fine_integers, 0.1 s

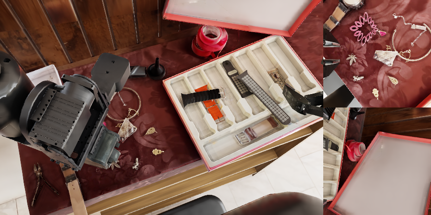R 360 -325 112, 92 29 -27, 29 -96 -2, 107. L 331 96 75, 0 0 -100, -65 -76 0, 20. Camera 160 37 621, 38 -14 -91, -34 -94 0
35969,-32466,11178,-23373,-3325,-17591,10740,33148,9582,7485,-29469,10818,-33,1967

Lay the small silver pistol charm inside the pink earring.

35969,-32466,11178,-23373,-3325,-17591,10740,32683,6989,6526,-29158,11528,-54,1868
